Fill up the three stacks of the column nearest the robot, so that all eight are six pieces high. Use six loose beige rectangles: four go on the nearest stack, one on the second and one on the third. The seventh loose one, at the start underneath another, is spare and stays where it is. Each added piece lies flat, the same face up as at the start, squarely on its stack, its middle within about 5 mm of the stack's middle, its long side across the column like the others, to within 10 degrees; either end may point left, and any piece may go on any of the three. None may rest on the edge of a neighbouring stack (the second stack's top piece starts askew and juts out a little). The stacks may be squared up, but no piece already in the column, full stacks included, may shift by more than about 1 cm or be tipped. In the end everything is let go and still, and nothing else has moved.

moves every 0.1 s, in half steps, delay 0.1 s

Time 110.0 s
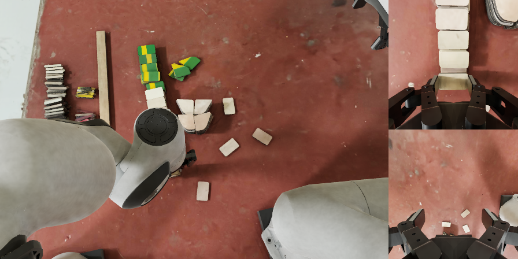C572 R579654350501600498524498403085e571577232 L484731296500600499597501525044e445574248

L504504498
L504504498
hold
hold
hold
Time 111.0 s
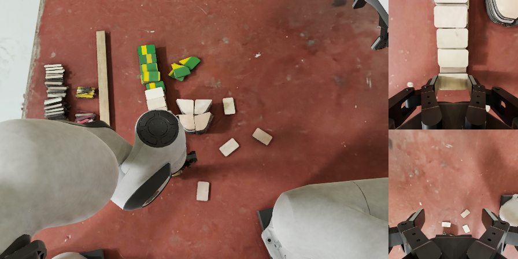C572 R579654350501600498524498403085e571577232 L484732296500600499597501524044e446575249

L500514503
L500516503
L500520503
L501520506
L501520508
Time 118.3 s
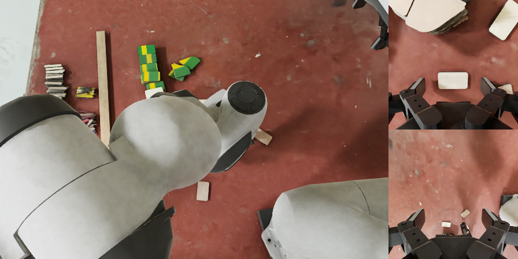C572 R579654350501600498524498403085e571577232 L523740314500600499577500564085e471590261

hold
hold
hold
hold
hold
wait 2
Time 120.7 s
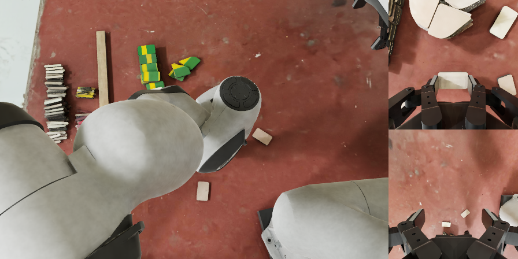C572 R579654350501600498524498403085e571577232 L516729310500600499584501555044e461582255

L397436441502530501490
L399440445503530500490
L396452446501530498490
L392462448502532497490
L392472451504530498490
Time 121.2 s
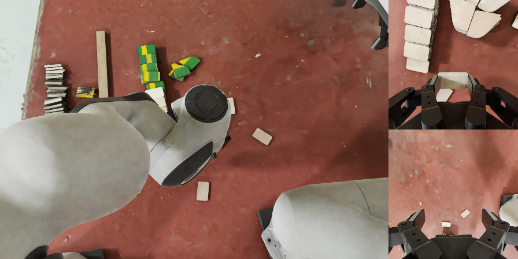C572 R579654350501600498524498403085e571577232 L500722301499600497591502542044e447575247

L405494460504530498490
L425510470505530496490
L443522480505528496490
L459520488505524496490
L472520494506516499490
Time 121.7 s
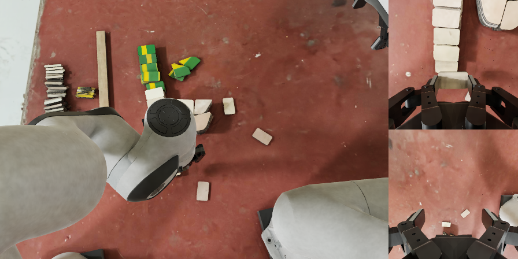C572 R579654350501600498524498403085e571577232 L487725296499600497596502529044e440573244

L480522500506512499490
L485524504504508498490
L486528505504508498490
L485530507503506500490
L488526506
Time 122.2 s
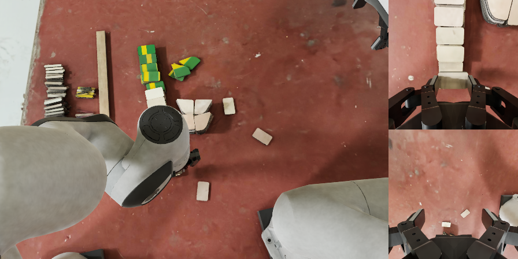C572 R579654350501600498524498403085e571577232 L486727295500600498597501526044e441573245

L489526505
L492524507
L495522506
L496516505
L499512504
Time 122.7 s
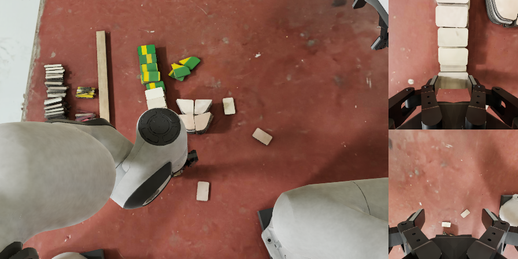C572 R579654350501600498524498403085e571577232 L485730296499600498597502526044e444574247

L499508504
L501506506
L501506506
L499506504
L499506502
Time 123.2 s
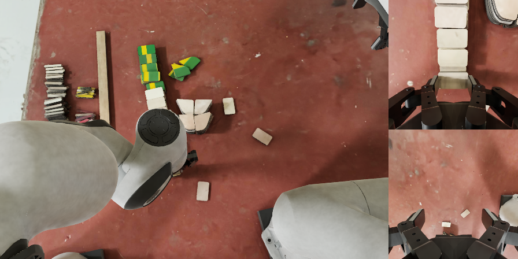C572 R579654350501600498524498403085e571577232 L485731296500600499597501525044e445574248

L497504500
hold
hold
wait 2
L501504498
L501510498
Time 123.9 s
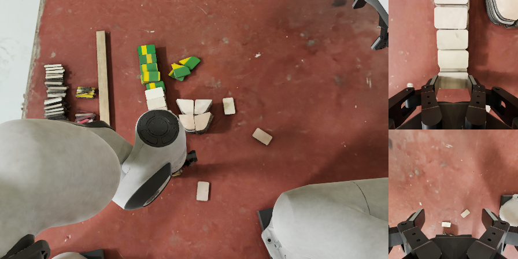C572 R579654350501600498524498403085e571577232 L484732296500600499597501524044e446575249

L501512498
L500516500
L498520503
L498518503
L499516504
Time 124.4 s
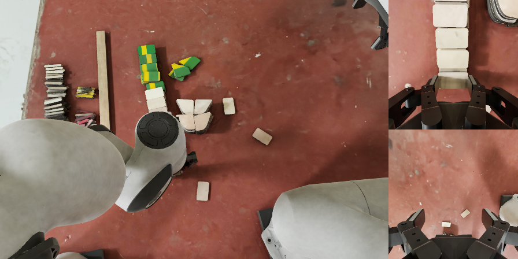C572 R579654350501600498524498403085e571577232 L484734296500600499597500524044e448576250

L501516506
L504512505
L504508505
L504506505
L504504505
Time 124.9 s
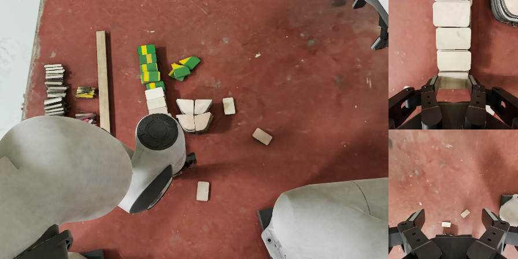C572 R579654350501600498524498403085e571577232 L484736296500600499597501524044e450577251

L502502504
L502502504
L502502504
hold
hold
hold
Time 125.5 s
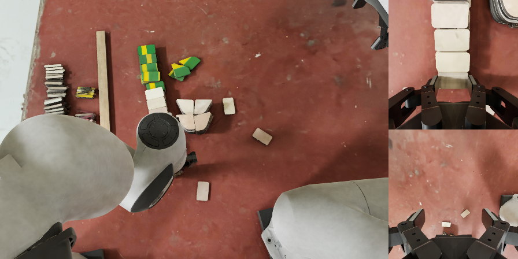C572 R579654350501600498524498403085e571577232 L485736297500600499597500524044e450577252

hold
hold
hold
hold
L500498500500500500540
L500498500500500500540
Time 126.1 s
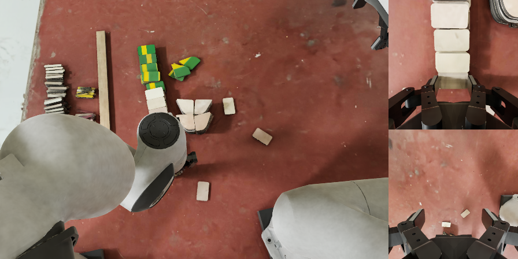C572 R579654350501600498524498403085e571577232 L485736297500600499597501524044e451577252

L500498500500500500540
L500498500500500500533
L500498500500500500521
L500498500500500500508
hold
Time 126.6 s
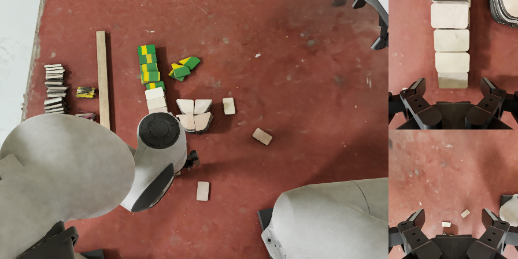C572 R579654350501600498524498403085e571577232 L485736297500600499597501524085e450577252

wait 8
L498478496
L496458495
L498428496
L504402495
L513386499500514497500
L518384503501530496500
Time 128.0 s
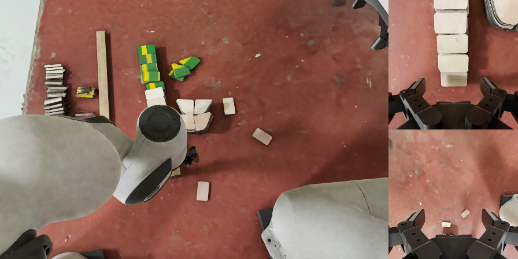C572 R579654350501600498524498403085e571577232 L485728298498600498598502522085e443574247

L527396517502542497500
L534414532501550498500
L540436547503554500500
L547454557502556501500
L551472562502556504500
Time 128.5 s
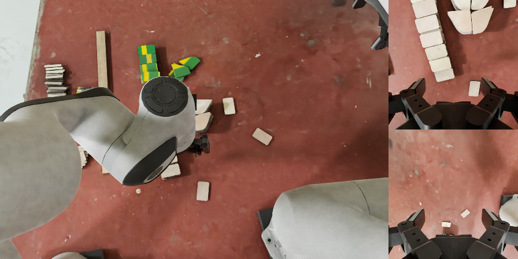C572 R579654350501600498524498403085e571577232 L491712305501600499600498493085e434571241

L556486566499556504500
L560502571499556504500
L563516573498556506500
L566526573498554506500
L567532574498554506500
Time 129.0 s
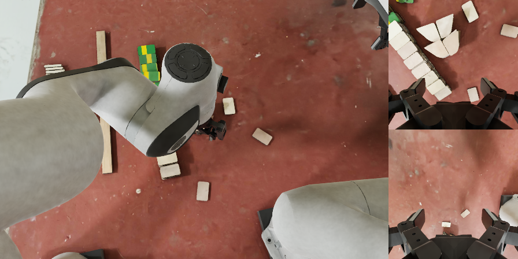C572 R579654350501600498524498403085e571577232 L501708318501600501591499458085e440573246

L568538573496554505500
L568542570496554505500
L567548567498552503500
L566554566496552502500
L560562564496552502500
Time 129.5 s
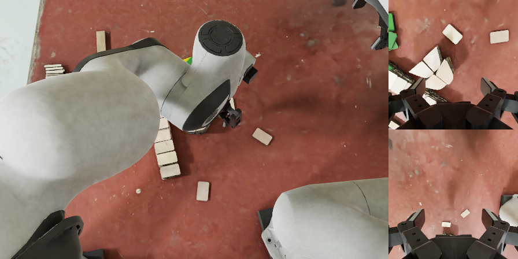C572 R579654350501600498524498403085e571577232 L512713330500600501570501429085e454579255

L555570563496552502500
L552578558496552502500
L549584551497552500500
L538566536496536499500
L534564528497534498500
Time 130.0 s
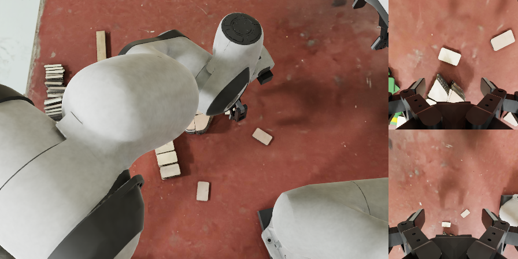C572 R579654350501600498524498403085e571577232 L518723339498600501546501411085e463587264

L528558523500532497500
L526554519500530497500
L521544515500522497500
L516540512500522497500
L515536511500522497500
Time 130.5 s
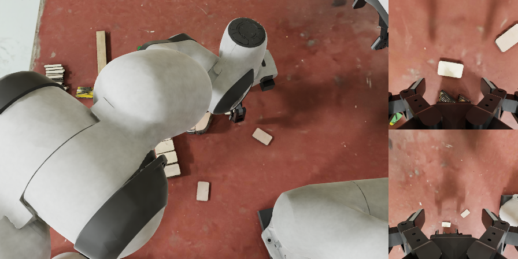C572 R579654350501600498524498403085e571577232 L521733342498600499527500404085e468594270

L513534509500524497500
L511532508501522498500
L511530508501520498500
L510524507501514498500
L510524507501510498500
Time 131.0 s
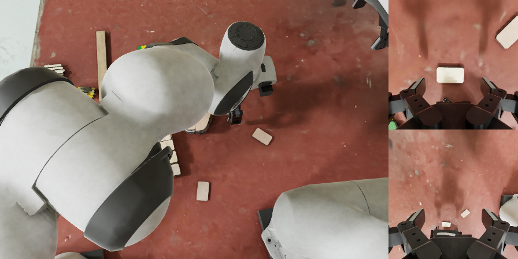C572 R579654350501600498524498403085e571577232 L522737342499600499515499401085e469597273

L507524508503506500500
L507522508
L507518508
L507514508
L507510508
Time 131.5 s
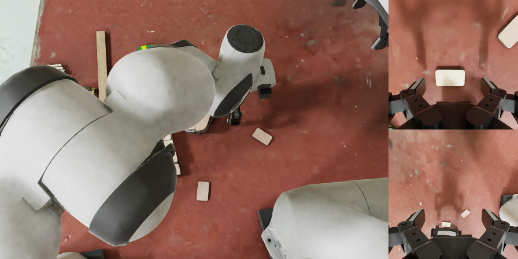C572 R579654350501600498524498403085e571577232 L522739342499600499514499401085e470598274

L507508508
L505508506
L502508504
L500506503
hold
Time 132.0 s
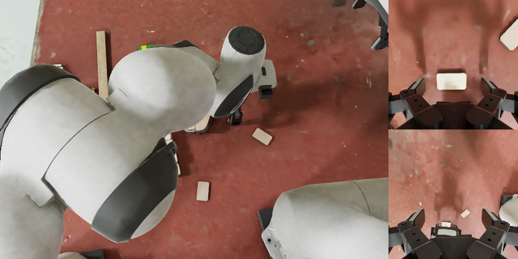C572 R579654350501600498524498403085e571577232 L523740343499600500512500401085e470599275

hold
hold
hold
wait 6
L501498498500500500460
L501500498500502500460
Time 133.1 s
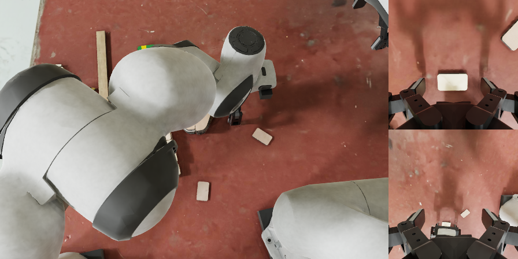C572 R579654350501600498524498403085e571577232 L523741343499600500512500401083e470599275

L501500498500502500460
L501500498500502500460
L500500500500502500460
L497504500500500500460
L497504500500500500460
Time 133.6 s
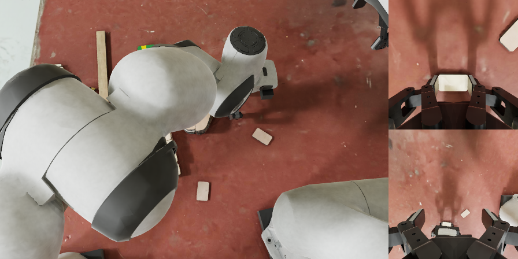C572 R579654350501600498524498403085e571577232 L523740343499600500512500401044e470599275

L497504500500500500460
L496484499
L495462496
L497432498
L498404499
L491388488498484499490
L482382477497468500490
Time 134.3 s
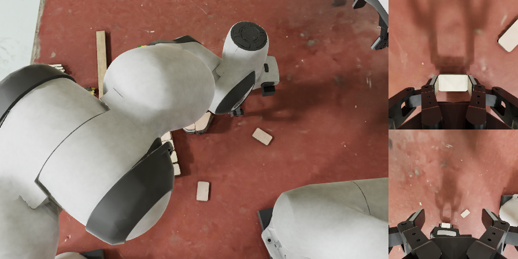C572 R579654350501600498524498403085e571577232 L524733344500600501513501401044e468596273

L465396457497454500490
L451412439499448502490
L441432422498446503490
L436444411496446502490
L435454405497446500490
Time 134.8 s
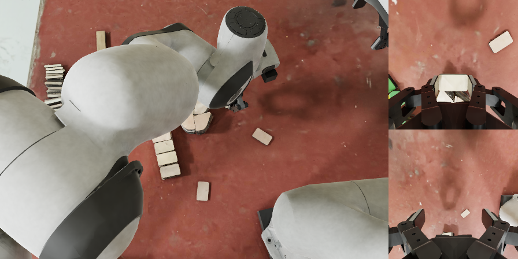C572 R579654350501600498524498403085e571577232 L519720339499600501543501410044e461586265

L434460407497446500490
L434466407500446500490
L435470410501446498490
L435476410501446498490
L436478411501446498490
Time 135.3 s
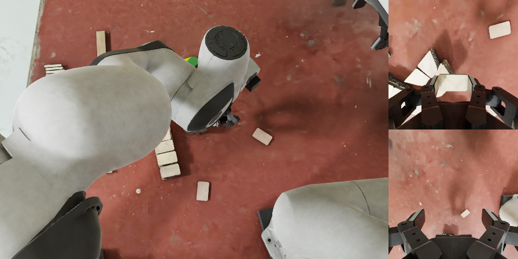C572 R579654350501600498524498403085e571577232 L508717325498600499571501430044e453579256

L436484411500446497490
L437486414501444496490
L437492414501444496490
L437496414502446497490
L438504415502446497490
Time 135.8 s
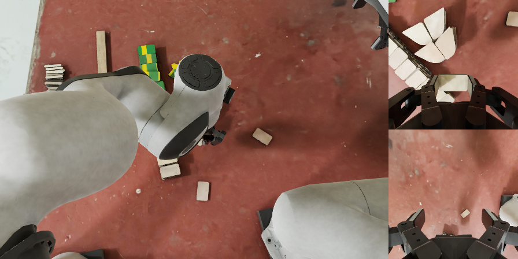C572 R579654350501600498524498403085e571577232 L498718312498600499591502459044e446575249

L440508416501446496490
L444516421501446496490
L448520429500448497490
L461512449500460497490
L470514460500462497490
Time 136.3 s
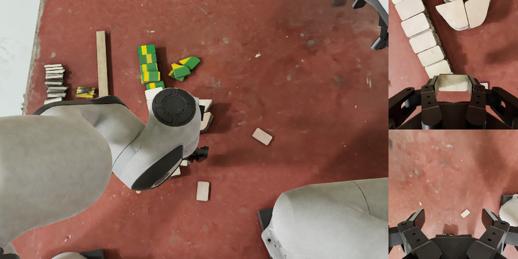C572 R579654350501600498524498403085e571577232 L489723301498600499599502488044e441573246

L477514471501464496490
L479516475501464496490
L483518480500466497490
L485520487500466497490
L490520493500468497490
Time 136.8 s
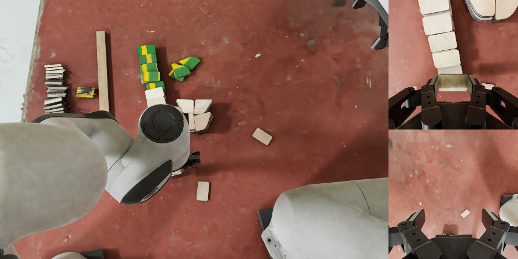C572 R579654350501600498524498403085e571577232 L486727297499600500599501511044e441573246

L492524497498468499490
L492526497498476499490
L494528498497484500490
L496526499497490500490
L497520498498492499490
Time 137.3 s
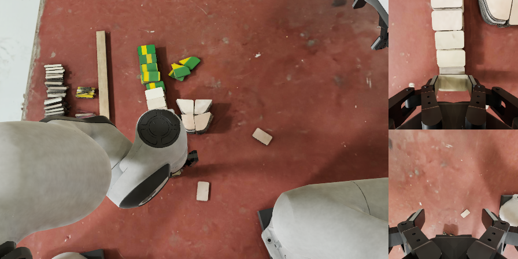C572 R579654350501600498524498403085e571577232 L485730296499600500598501521044e443574247

L500514500498492499490
L500510500498494499490
L501508498497494498490
L501506498497494498490
L501506498
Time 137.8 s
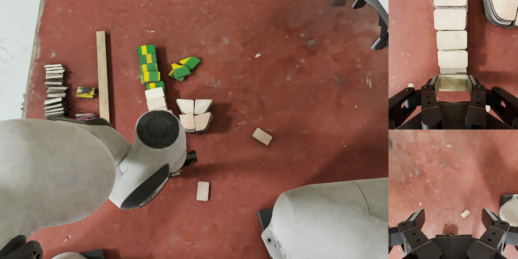C572 R579654350501600498524498403085e571577232 L484731296500600500597500524044e445574248

L500506500
L502504501
hold
hold
hold
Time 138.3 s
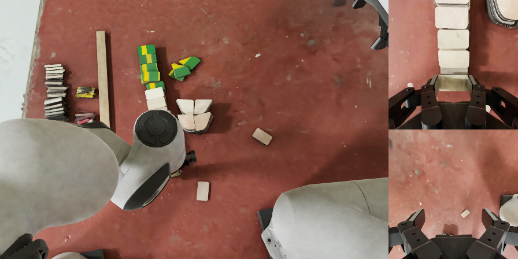C572 R579654350501600498524498403085e571577232 L484732296500600499597500524044e446575249

hold
hold
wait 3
L498506499
L497512500
L497512500
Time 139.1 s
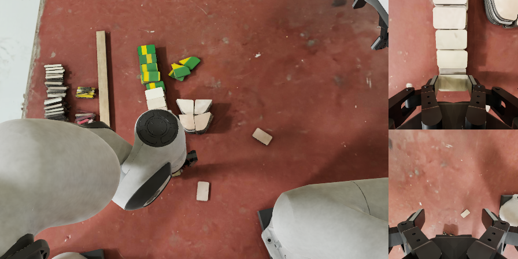C572 R579654350501600498524498403085e571577232 L485732296500600499597500524044e446575249

L499514504
L500514510
L500512510
L499512512
L498508509
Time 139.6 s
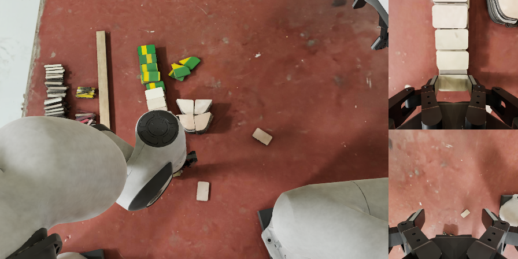C572 R579654350501600498524498403085e571577232 L485734297500600499597500524044e448576250

L497506508
L498504506
L498502506
L495500506
L495500506
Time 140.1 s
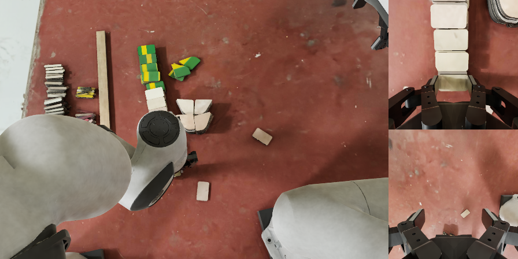C572 R579654350501600498524498403085e571577232 L485735297500600499597501524044e449576251

L495500506
L498500503
hold
hold
hold
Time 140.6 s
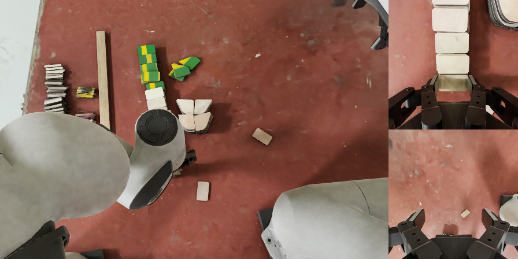C572 R579654350501600498524498403085e571577232 L484735297500600499597500524044e449576252

hold
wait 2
L500500500502498501540
L500500500502498501540
L500500500502498501540
L498500499500498500533
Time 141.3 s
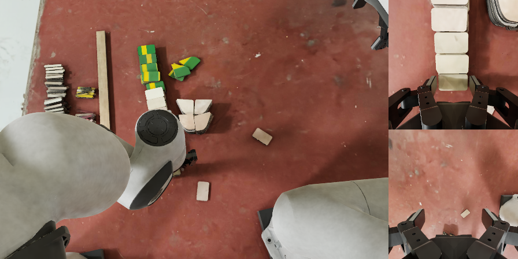C572 R579654350501600498524498403085e571577232 L484735298500600499597500524065e449576252

L498500499500498500521
L498500499500498500508
hold
hold
hold
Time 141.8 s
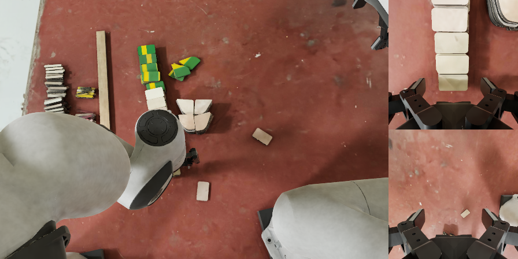C572 R579654350501600498524498403085e571577232 L484735298500600499597500524085e449576252

hold
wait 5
L500476497
L498454496
L525454506500514500500
L554454517498528499500
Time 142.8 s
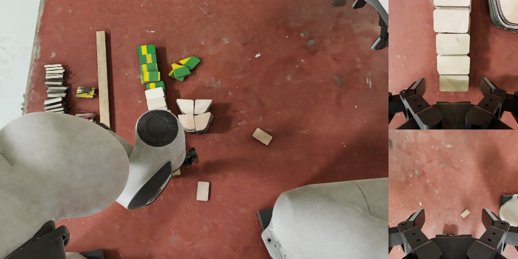C572 R579654350501600498524498403085e571577232 L484734298499600500597501524085e449576251

L563460519498532499500
L576472528497536500500
L584484532497538500500
L590496536499542502500
L568504530498532503500
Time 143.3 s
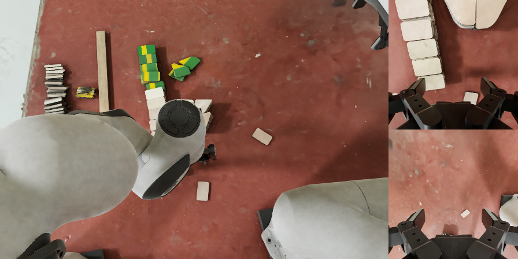C572 R579654350501600498524498403085e571577232 L497729302501600501600499506085e450577251

L569514531496532505500
L574518534496536505500
L586516541498540503500
L570510534498532503500
L573512536498532503500
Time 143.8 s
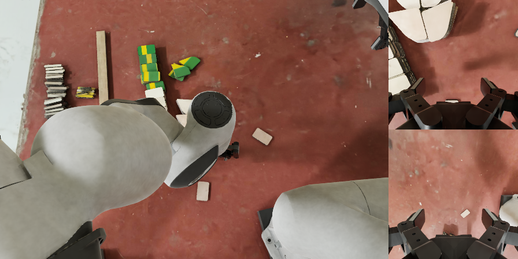C572 R579654350501600498524498403085e571577232 L511731307501600501599499489085e458581255

L574512537496536505500
L585510543496540502500
L568508535496532502500
L573510539496532502500
L574512542498536503500
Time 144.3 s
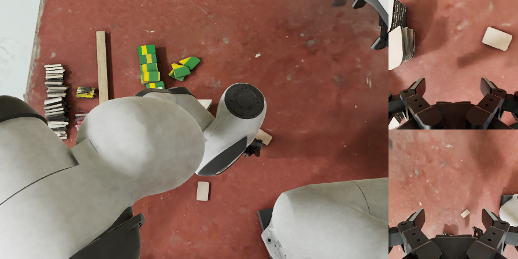C572 R579654350501600498524498403085e571577232 L523734311501600501596500472085e465586259

L581512545498540503500
L583512546498542503500
L576512541496542502500
L566510539496540502500
L550506534496532502500
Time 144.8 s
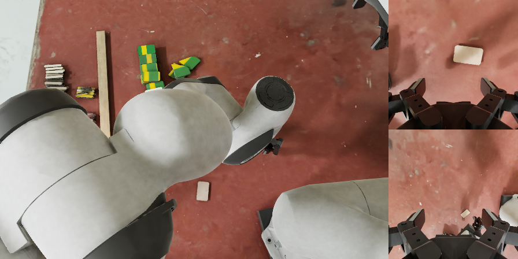C572 R579654350501600498524498403085e571577232 L537737316500600501588501452085e472592264

L540504530497522500500
L533502526497514500500
L528500523497510500500
L525498521496510502500
L523496519496510502500
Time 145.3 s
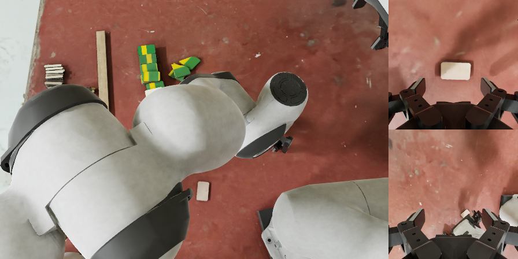C572 R579654350501600498524498403085e571577232 L542739319500600501585500447085e475597266

L520492517497508500500
L514496515497508500500
L509500512497508500500
L507500510497508500500
L507498510497508500500
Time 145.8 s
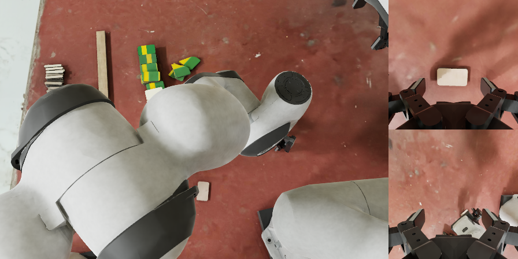C572 R579654350501600498524498403085e571577232 L544741320499600500585501447085e476599267

L508494513497508500500
L508490513498508499500
L508488513498508499500
L508486513498508499500
L508486513498508499500
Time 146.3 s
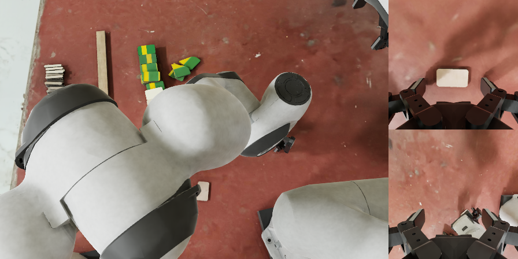C572 R579654350501600498524498403085e571577232 L544742320499600500585501447085e477599268

L506488512499506502500
L502492507
L502496501
hold
L501502496
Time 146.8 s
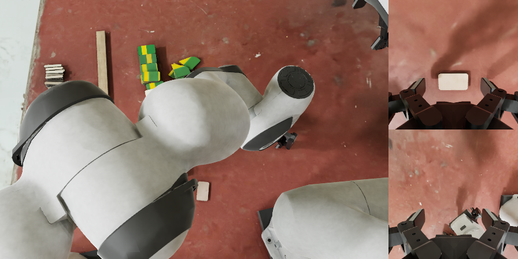C572 R579654350501600498524498403085e571577232 L545740322499600500583501444085e476599269

L500502497
hold
hold
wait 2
L500500500501500498460
L501500498501502498460
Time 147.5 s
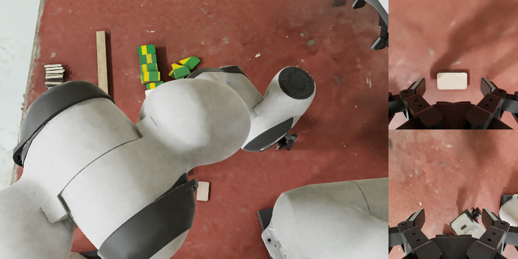C572 R579654350501600498524498403085e571577232 L545740321499600499583501444083e476599269

L501500498501502498460
L501500498501502498460
L501500498501500498460
L497496498500500500460
L497496498500500500460
